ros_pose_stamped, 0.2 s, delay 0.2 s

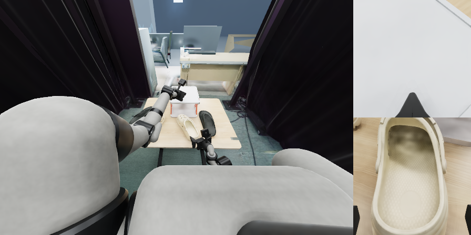R 452 -77 68, 88 38 -29, 40 -92 0, 89. L 724 10 203, 62 -52 -59, -64 -77 1, 0. Base. Camera 63 59 644, 70 1 -72, 1 -100 0
right_pose: {position: {x: 0.4519, y: -0.0769, z: 0.0676}, orientation: {x: -0.785, y: -0.166, z: -0.584, w: 0.121}}
right_gripper: {position: 0.0889}
left_pose: {position: {x: 0.7242, y: 0.0102, z: 0.2034}, orientation: {x: 0.837, y: -0.304, z: 0.426, w: 0.158}}
left_gripper: {position: 0.0000}
base: {forward: 0.0000, left: 0.0000, turn_left: 0.000}

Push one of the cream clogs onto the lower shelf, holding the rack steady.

right_pose: {position: {x: 0.4815, y: -0.0635, z: 0.0442}, orientation: {x: -0.791, y: -0.168, z: -0.576, w: 0.117}}
right_gripper: {position: 0.0895}
left_pose: {position: {x: 0.7320, y: 0.0029, z: 0.1858}, orientation: {x: 0.836, y: -0.307, z: 0.426, w: 0.156}}
base: {forward: -0.0003, left: -0.0001, turn_left: 0.000}
